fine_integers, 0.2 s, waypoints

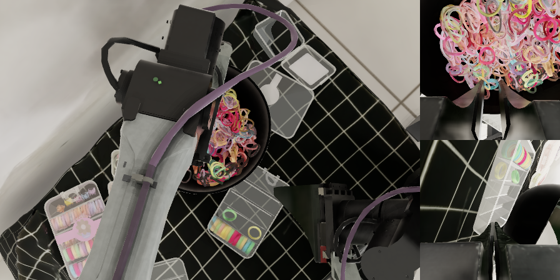R 109 -38 16, 57 58 -58, 38 45 81, 0. L 247 25 57, 5 -8 -100, -85 -53 0, 19. Camera 138 68 792, 13 -11 -99, -68 -73 -1
10910,-3758,1557,8959,23498,11839,0,24664,2538,5726,27046,-15067,1230,1852

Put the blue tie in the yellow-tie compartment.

10696,-3705,1085,8781,23811,11656,0,24653,2053,9035,26632,-14938,2294,492
